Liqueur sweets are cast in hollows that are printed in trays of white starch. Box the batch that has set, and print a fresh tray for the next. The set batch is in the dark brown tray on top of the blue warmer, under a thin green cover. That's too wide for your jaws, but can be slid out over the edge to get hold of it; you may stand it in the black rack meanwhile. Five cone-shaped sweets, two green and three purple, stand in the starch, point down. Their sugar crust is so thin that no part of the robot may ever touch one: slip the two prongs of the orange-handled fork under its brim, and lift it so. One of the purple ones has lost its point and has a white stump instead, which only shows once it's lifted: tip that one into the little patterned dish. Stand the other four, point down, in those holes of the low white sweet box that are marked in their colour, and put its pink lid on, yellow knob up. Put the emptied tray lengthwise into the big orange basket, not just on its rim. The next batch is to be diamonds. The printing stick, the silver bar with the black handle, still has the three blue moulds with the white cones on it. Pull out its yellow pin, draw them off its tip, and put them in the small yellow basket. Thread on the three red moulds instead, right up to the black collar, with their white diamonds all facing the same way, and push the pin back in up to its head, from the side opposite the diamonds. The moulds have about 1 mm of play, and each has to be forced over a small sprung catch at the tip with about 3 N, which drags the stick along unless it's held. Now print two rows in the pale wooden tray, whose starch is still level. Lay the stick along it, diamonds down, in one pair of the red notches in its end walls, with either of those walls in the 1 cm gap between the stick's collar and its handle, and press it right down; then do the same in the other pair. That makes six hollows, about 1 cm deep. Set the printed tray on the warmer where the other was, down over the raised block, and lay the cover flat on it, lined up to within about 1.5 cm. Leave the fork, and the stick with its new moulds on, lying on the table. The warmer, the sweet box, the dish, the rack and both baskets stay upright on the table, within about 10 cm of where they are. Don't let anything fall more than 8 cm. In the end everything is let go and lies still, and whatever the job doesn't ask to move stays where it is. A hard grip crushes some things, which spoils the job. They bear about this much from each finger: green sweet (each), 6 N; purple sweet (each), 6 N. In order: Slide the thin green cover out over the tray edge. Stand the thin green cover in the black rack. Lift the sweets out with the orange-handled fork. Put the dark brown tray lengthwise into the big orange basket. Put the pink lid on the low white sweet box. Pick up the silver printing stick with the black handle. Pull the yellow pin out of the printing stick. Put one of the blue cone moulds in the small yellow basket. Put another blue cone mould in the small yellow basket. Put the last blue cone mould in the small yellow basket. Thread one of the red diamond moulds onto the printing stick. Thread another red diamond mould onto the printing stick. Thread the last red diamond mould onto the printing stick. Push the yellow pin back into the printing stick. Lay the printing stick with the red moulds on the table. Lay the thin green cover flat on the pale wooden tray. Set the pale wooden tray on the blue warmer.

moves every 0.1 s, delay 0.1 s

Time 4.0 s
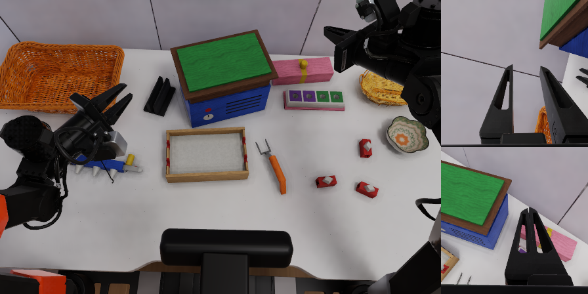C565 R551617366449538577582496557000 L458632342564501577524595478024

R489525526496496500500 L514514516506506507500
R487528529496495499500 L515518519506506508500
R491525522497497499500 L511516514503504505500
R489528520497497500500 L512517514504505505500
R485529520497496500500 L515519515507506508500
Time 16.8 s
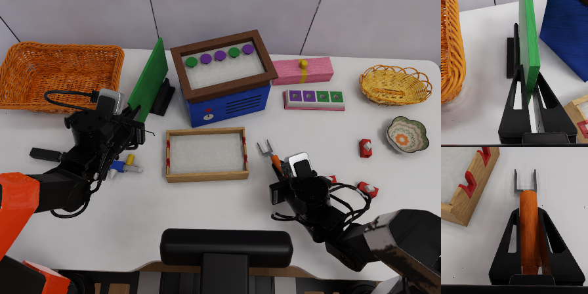C565 R535676320472548583594499533016 L456659349528540587595499470006

R496449505504500504490 L501511501
R496445505505501505490 L501512500
R497446504504500504490 L501512500
R497446504504500504490 L501513500
R497461503505500504490 L501509500
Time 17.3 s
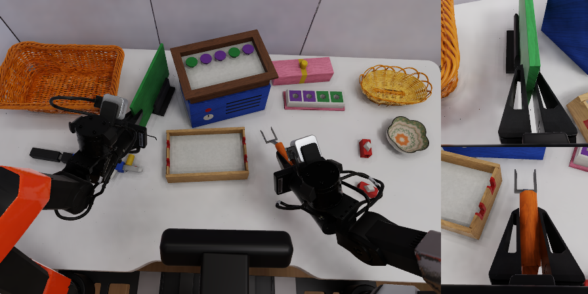C565 R535659321472549583595499532016 L456664349528539588595500470006

R495464510504500503490 L502505500
R494464516 L502502500
R493460519503501503490 L501502500
R493464523503501502490 L501502500500501500519
R491468527 L502501500500501500519
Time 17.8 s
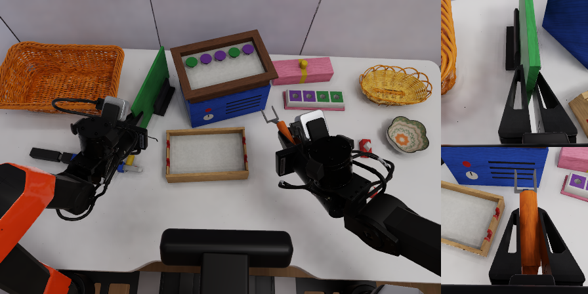C565 R533644327472547584595500532016 L456665349528540587595500470008

R491469531 L501502500500501500513
R493479521 L500503499
R493482522502502501490 L500503499
R491481528 L500502500
R491478531
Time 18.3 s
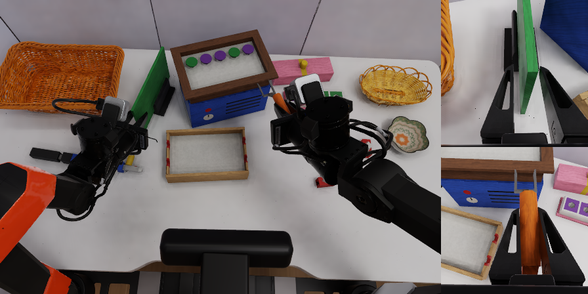C565 R530635338473547584595499531016 L456665349529539587595499469023

R491492530
R491504528501501501490
R492509526
R493506522
R495501514
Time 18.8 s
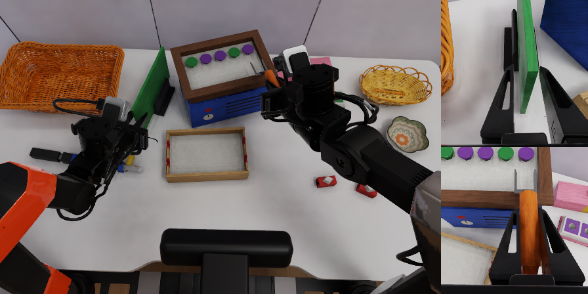C565 R527636351474548584595499530016 L456666349529539587595499469023

R496498511503501501490
R496497510503501502490
R496496510503500502490
R497497509
R497496509503501502490
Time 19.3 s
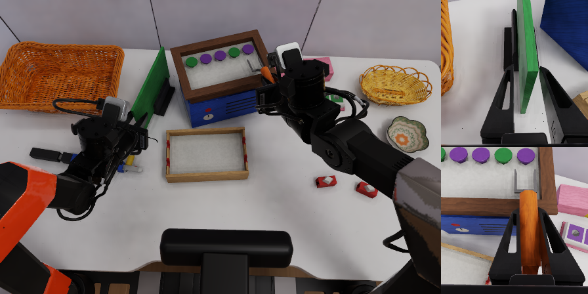C565 R526639355475548584596499529016 L456666349529539587595499469023

R497496508502501502490
R497496508
R498495507
R498494505
R498492503503500501490
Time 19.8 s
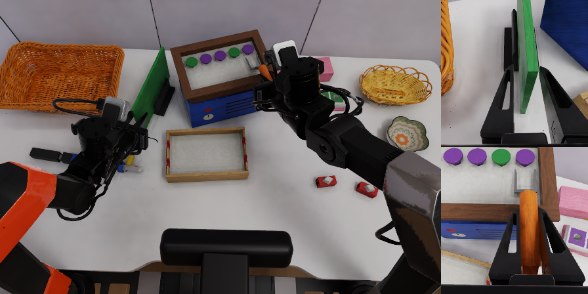C565 R525641358475548584596499529016 L456666349529539587595499469023

R498490502503500502490
R498490501503500502490
R499490501503500502490
R499490501503500502490
R499493501
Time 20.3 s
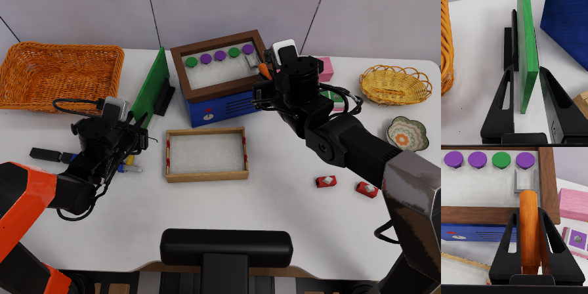C565 R525641358475547585596499529016 L456666349529539587595499469023

R499495500
R499497500
R500498500
hold
hold
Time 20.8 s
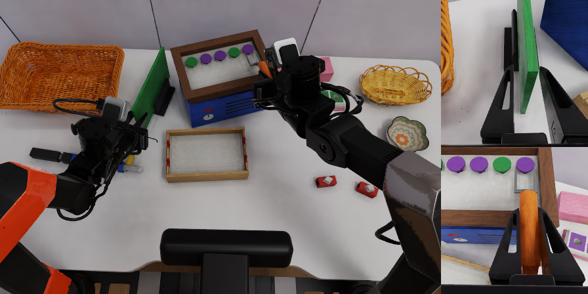C565 R525639359475545585596499529016 L456666349529539587595499469023

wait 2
R500508499 L497495489
R499517499502501500490 L495491479
R500517501 L492482475502502499508
R500513503 L490476476504505498508
R498507506 L491470484507510495519
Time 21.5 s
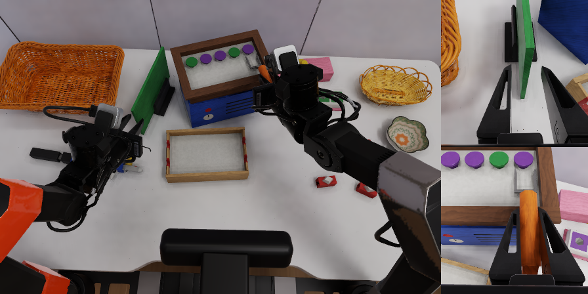C565 R525643359475543587596499528016 L454662343531539587594499467029

R497504508 L490468493510512493516
R497502509 L489469498511512494521
R497503509 L489471499511512494514
R498504511 L489472500510512493508
R497504513 L489474500509512494500
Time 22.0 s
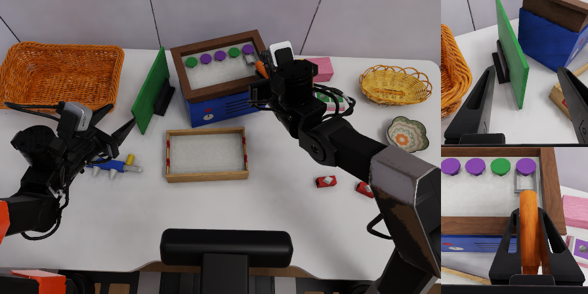C565 R524643362475542587596500528016 L451648339555521581583496444059

R497503513 L490474501509513494500
R497502512 L490473502509513493500
R498498508 L489475502509512494500
R500494503 L490477502508511495500
R500495501 L493486503505507497500
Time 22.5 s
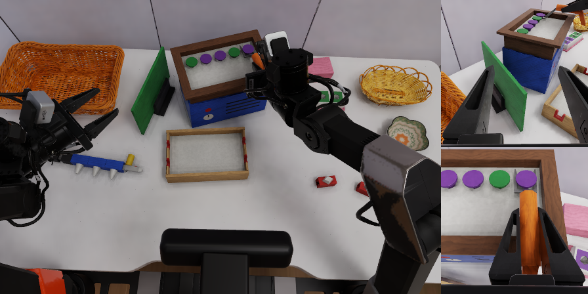C565 R522643367475543587596499528016 L447634338575501566566497425060

R501490501 L496493504503504498500
R501487500 L498496502501503498500
R501486501 L498496501501502499500
R501487501 L498497501501502499500
R501490501 L499496501
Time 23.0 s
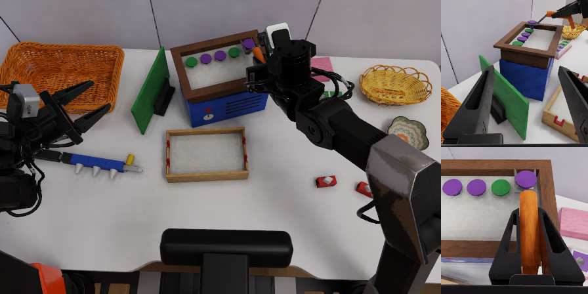C565 R522638367475543587596499528016 L445631339580496560560499420060

R501492500 L499497501501501499500
R501492500 L499497500
R501492500 L499498501501502499500
R501492501 L499498501
R501496500
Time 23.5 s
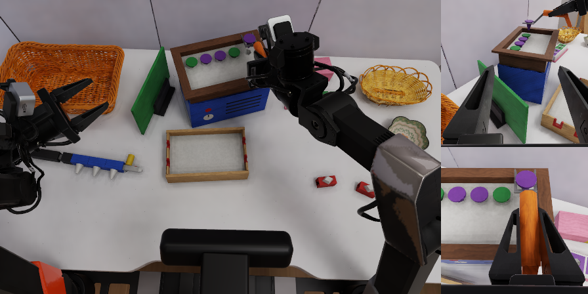C565 R522634367475543587596499528016 L445629339581494558558499419060

hold
hold
hold
R512494502500503500490
R523487504500507500490
R532481505501510500490
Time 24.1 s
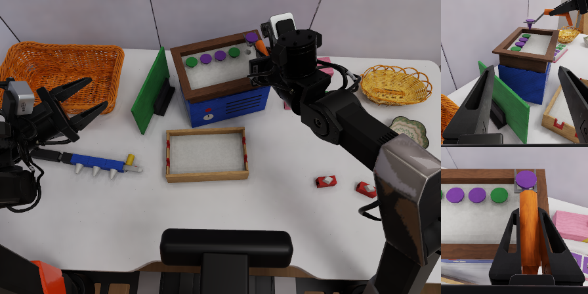C565 R525633367477544587597499526016 L445629339581493558558499419060

R535479504501510501490
R529484502501508501490
R526500497501507500490
R524516491500506500490
R519518492499504500490
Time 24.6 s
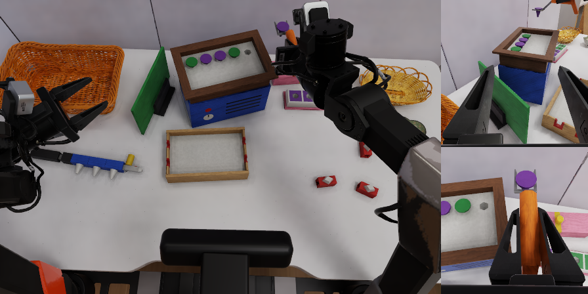C565 R539629368489543590599499512016 L445629339581493558558499418060

R517520491500504500490
R516522490502504501490
R517527488500504500490
R518529488500504500490
R519529488500504500490
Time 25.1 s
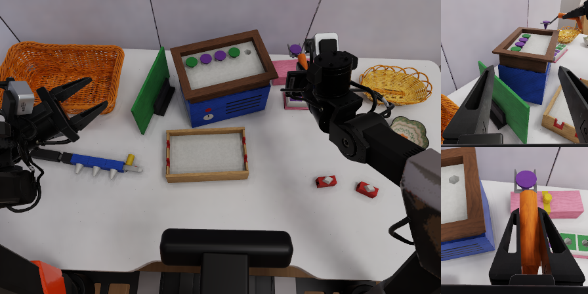C565 R547641363495543590600499506016 L445629339581493558558499418060

R518529488500504500490
R517528489500504500490
R515525490
R514523491499503500490
R511519493
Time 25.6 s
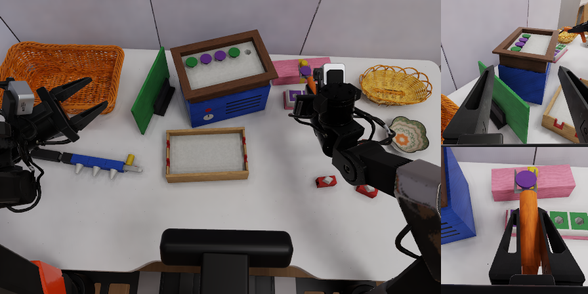C565 R554654358500543590600499500016 L445629339581493558558499418060

R507512496
R506510497500502500490
R506510497
R505510497
R505509497
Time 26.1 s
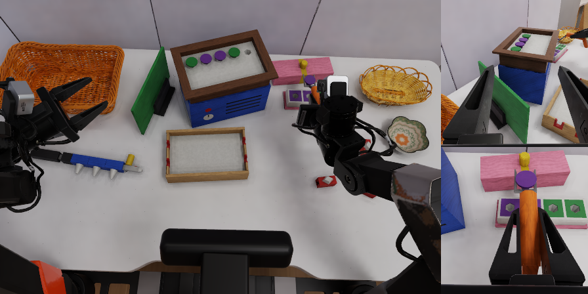C565 R558659356502543590600499498016 L445629339581493558558499418060

R504508498
R504508498500501500490
R504508498
R503507498
R502504499
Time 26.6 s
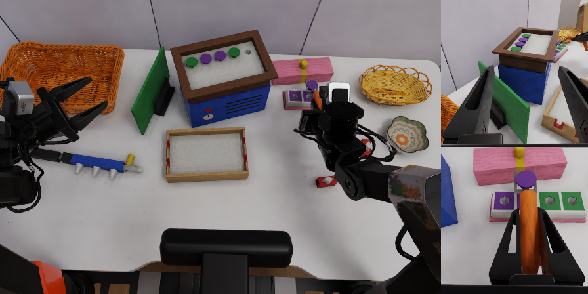C565 R559662355503543590600499497016 L445629339581493558558499418060

R501502500
hold
hold
R502505500
R503510499498499500490
R502518499
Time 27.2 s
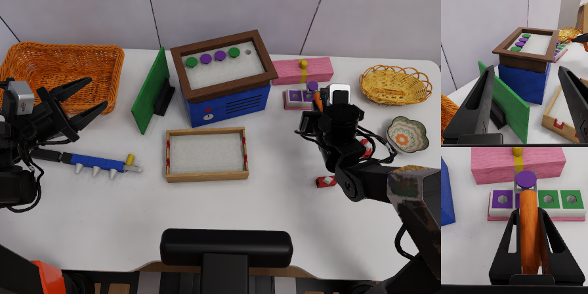C565 R560663354503543590600499497016 L445629339581493558558499418060

R501521500
R500521500
R500519499
R500511499
R500505500
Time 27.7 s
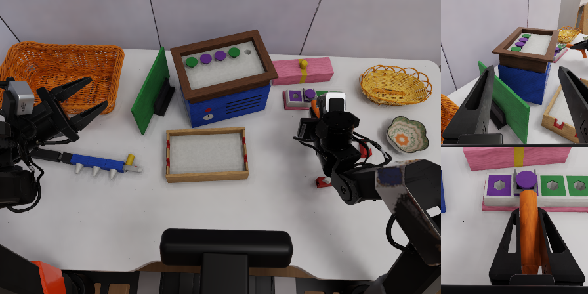C565 R560671354503544590600499497016 L445629339581493558558499418060

R499500493
R499499486
R499497475
R498496469
R498497479
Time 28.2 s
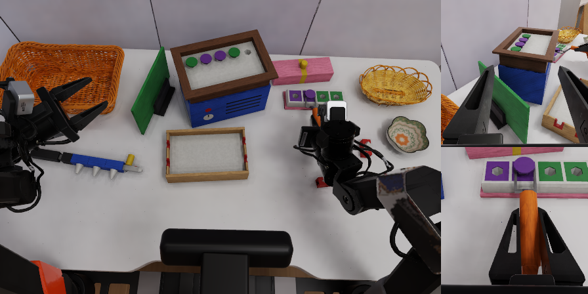C565 R561672348503545589600499497016 L445629339581493558558499418060

R499497491
R499485499
R497474500
R496454501
R495442501503499501490
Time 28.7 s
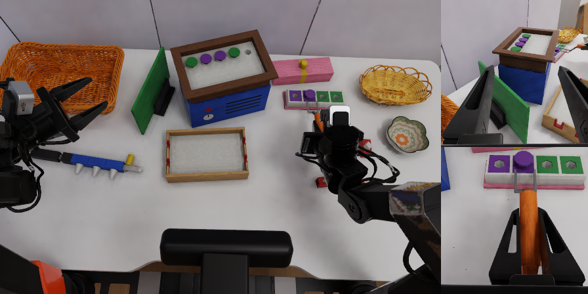C565 R561667344503547588600498497016 L445629339581493558558499418060

R490438503504498502490
R485441503503497502490
R473451506502494501490
R462459509502492501490
R456465510501491500490
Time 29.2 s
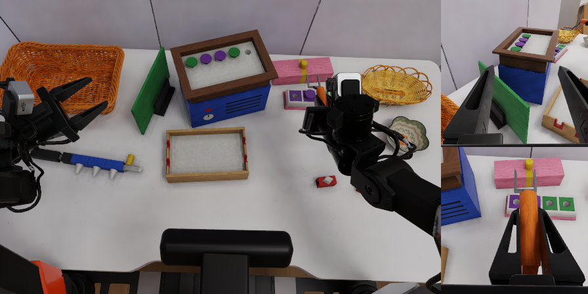C565 R553642346498544590600499503016 L445629339581493558558499418060

R454469511500491500490
R456479511500491500490
R459490511500492500490
R470500508499494499490
R472509507499494499490
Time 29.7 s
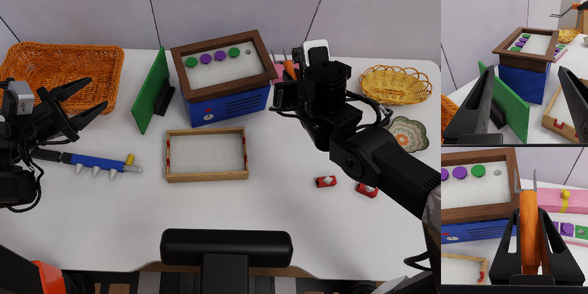C565 R534630352486543589599500516016 L445629339581493558558499418060

R473515506499495499490
R474515505499495500490
R478514504499496500490
R485509503
R487507502500497500490
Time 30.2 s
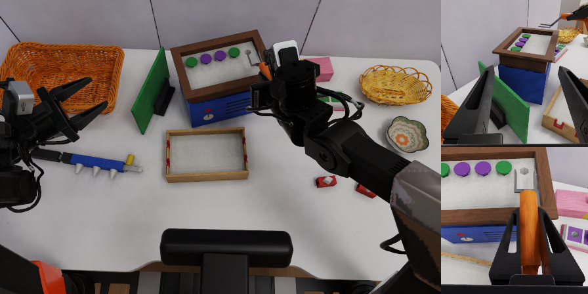C565 R523636355479544587597499523016 L445629339581493558558499418060

R489505502501497500490
R490505502
R490506501500498500490
R491507501
R492505501
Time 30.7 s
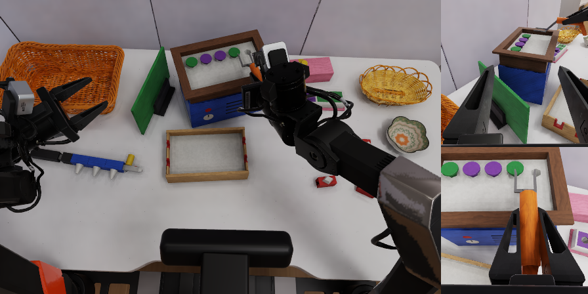C565 R520637356477543587597499526016 L445629339581493558558499418060

R491505500500498500490
R492504500
R496502500
R497501499
R497500499
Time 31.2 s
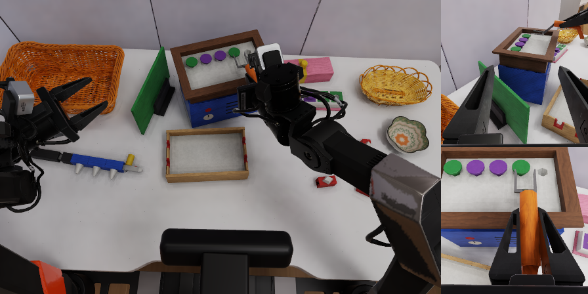C565 R518639356476543587596499527016 L445629339581493558558499418060

R497500499
R497500499
hold
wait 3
R500508500499500500490
R499516499499499499490
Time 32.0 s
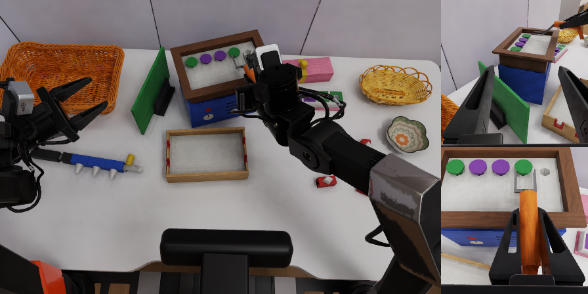C565 R517639356475543587596499528016 L445629339581493558558499418060

R500518502
R501514504498501499490
R501507507
R500503509
R499502510
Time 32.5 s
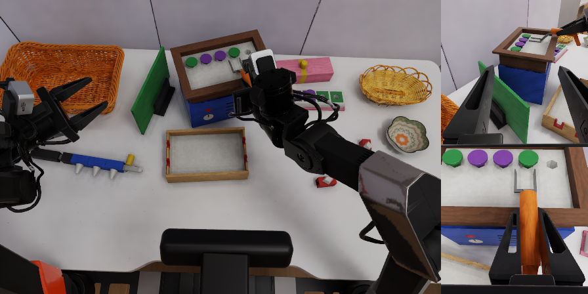C565 R516644357475544586596499529016 L445629339581493558558499418060

R500503510
R499503511
R498503512
R498502513
R498502512
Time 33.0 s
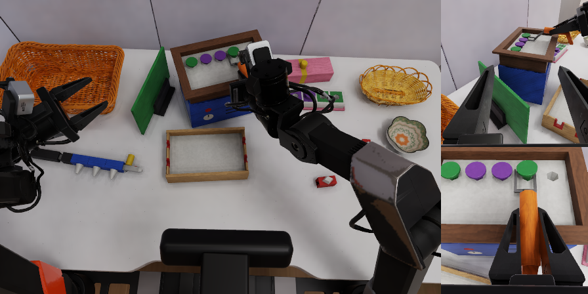C565 R514644362475544586596499528016 L445629339581493558558499418060

R500497508
R502493503
R502478502
R502464502
R502471503
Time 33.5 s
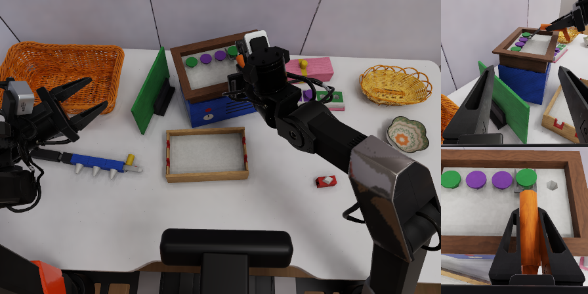C565 R514639364476546585596499528016 L445629339581493558558499418060

R502488502
R503502500
R503503501
R503502501
R502501501
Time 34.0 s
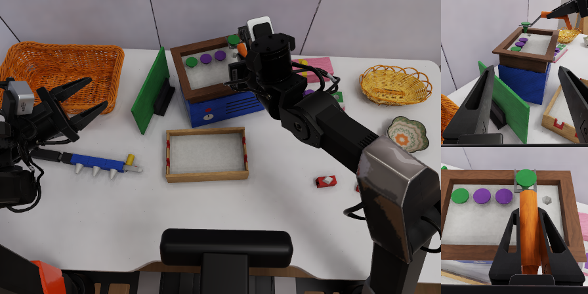C565 R514633365475544586596499528016 L445629339581493558558499418060

hold
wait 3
R510494494501501500490
R521489489501503501490
R529483484501504501490
R532478482501504501490
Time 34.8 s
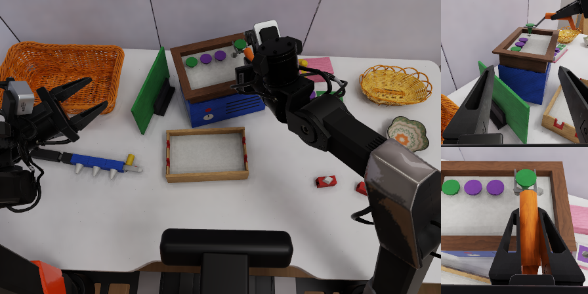C565 R519634362477546586596498526016 L445629339581493558558499418060

R529479482501503501490
R531486483501503501490
R534491484501504501490
R526493489501503501490
R524502494502503501490
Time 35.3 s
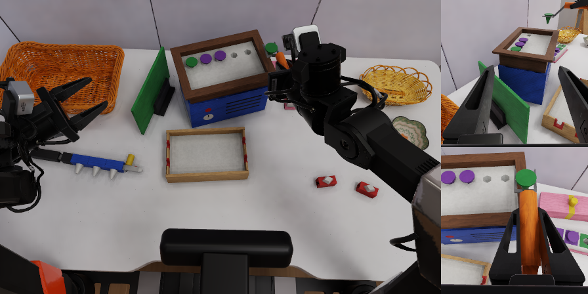C565 R533629355483546587598499520016 L445629339581493558558499418060

R526513497502504501490
R527519498500504500490
R526520498500503500490
R528520499501504500490
R527520499500504500490
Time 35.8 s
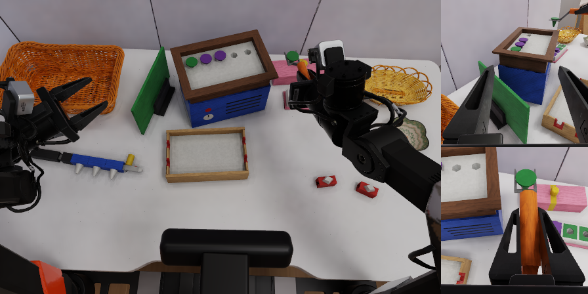C565 R545636354487544589599499514016 L445629339581493558558499418060

R526521499500504500490
R528521499501504500490
R526521499500504500490
R526522499500504500490
R526523500500504500490
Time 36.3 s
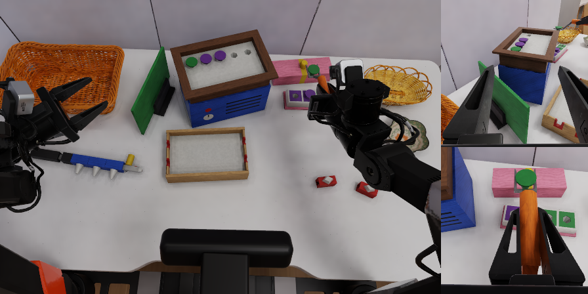C565 R558646354493544590600499508016 L445629339581493558558499418060

R526524500499504500490
R525523500499504500490
R523521500500504500490
R520519499
R515516499499502500490
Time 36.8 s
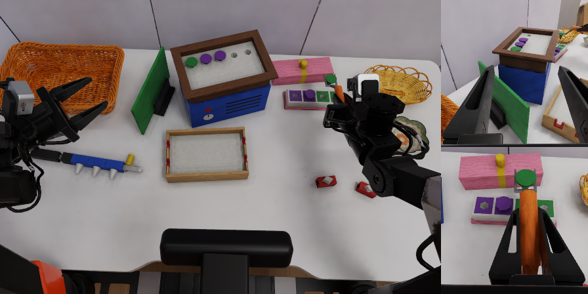C565 R570656354499544590600499502016 L445629339581493558558499418060

R510510500
R507508500
R508507500501501500490
R508508500
R506507500
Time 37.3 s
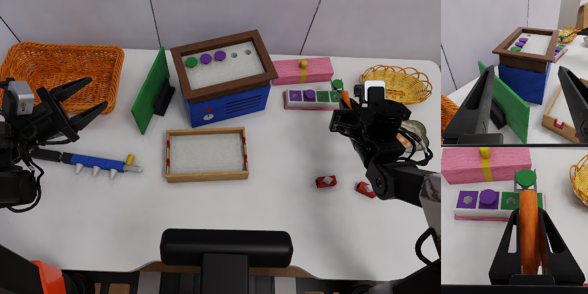C565 R575660354501544590600499499016 L445629339581493558558499418060

R506506500499501500490
R506505500
R506505500
R504504500
R502502500
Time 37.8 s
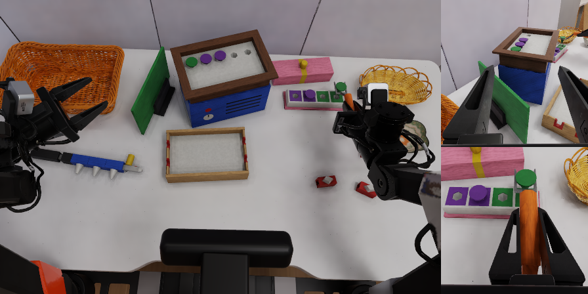C565 R578663354502545589600499498016 L445629339581493558558499418060

hold
hold
hold
R499504499501501500490
R498509497
R498517497
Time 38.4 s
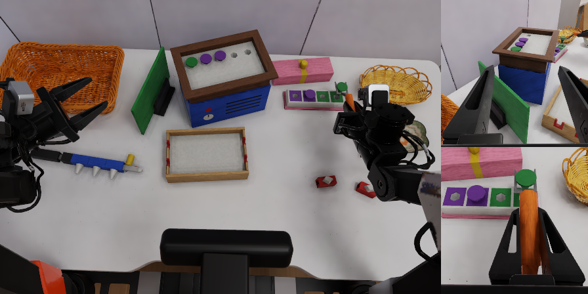C565 R579663354503543590600499498016 L445629339581493558558499418060

R498522498
R498521499
R498519499
R499511500
R499505500
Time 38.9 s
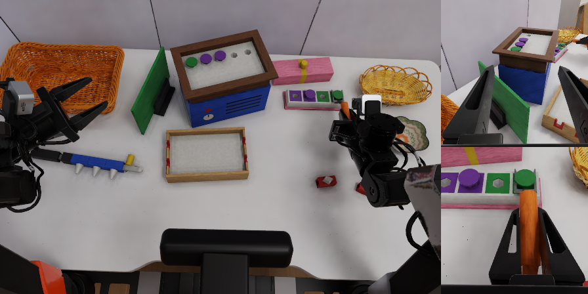C565 R579671353503544590600499497016 L445629339581493558558499418060

R499500493
R499499486
R499498475
R499497468
R499496478
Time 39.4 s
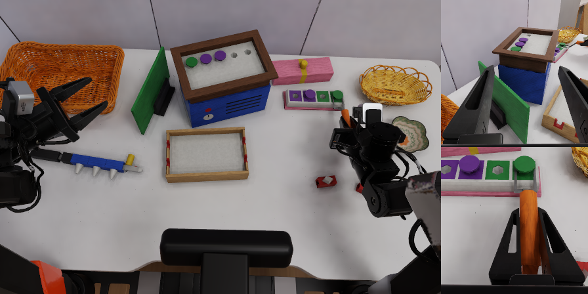C565 R579672347503544590600499497016 L445629339581493558558499418060

R498497491
R490486500501499501490
R481476502500498501490
R471457504502496500490
R465446505503495500490
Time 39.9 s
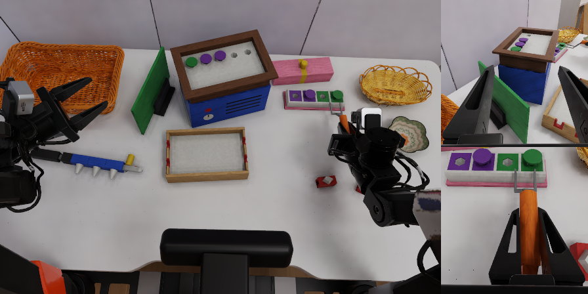C565 R574667343502546589600499499016 L445629339581493558558499418060

R462441505503495501490
R462441505503495501490
R462443505503495501490
R463445505502495501490
R463447505501494501490
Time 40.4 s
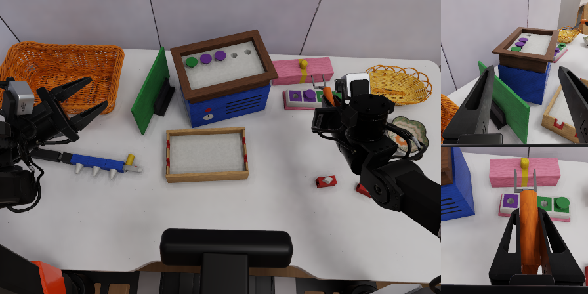C565 R555640347494545589600499507016 L445629339581493558558499418060

R462448505501495501490
R461468505501495500490
R459487505500494500490
R468502504498496499490
R469510504499496500490
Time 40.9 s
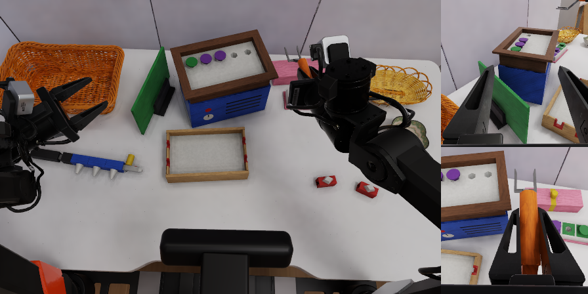C565 R540625349487543589599499515016 L445629339581493558558499418060

R466516504499496500490
R463518504499495500490
R474515504499497499490
R475514504500497500490
R472513504500497500490
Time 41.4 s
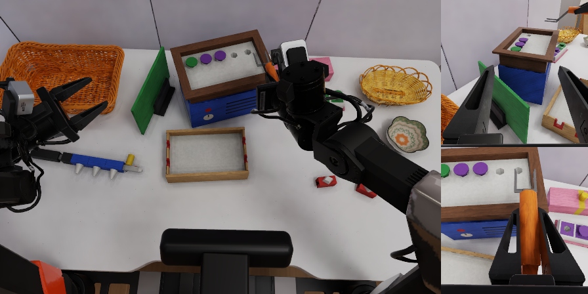C565 R526631351482544588598499521016 L445629339581493558558499418060

R470513503500496500490
R474514502499497500490
R483510502
R486507501500498500490
R487505501
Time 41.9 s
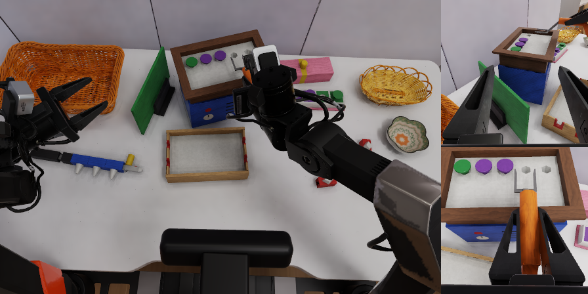C565 R516637353478544587597499525016 L445629339581493558558499418060

R488504501
R489504500500498500490
R490504500
R491503500
R491503500
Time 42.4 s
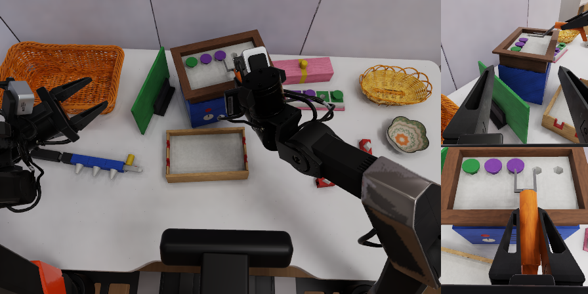C565 R512638353476544587596499527016 L445629339581493558558499418060

R491503500500499500490
R493501500
R496500500
R498500499
hold
